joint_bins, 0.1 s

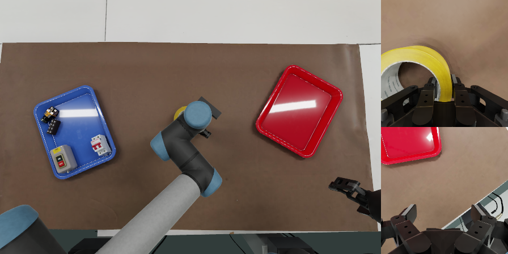R joints -204 -116 116 -88 -90 17, 328 -415 307, -2 0 -100, -65 -76 1, 85. L joints -229 -51 85 -124 -90 -9, 552 -22 37, 0 0 -100, -65 -76 0, 19. Camera 445 -2 876, 13 0 -99, -1 -100 0

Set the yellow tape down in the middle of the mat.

128 128 128 128 128 128 255 128 128 128 128 128 128 0
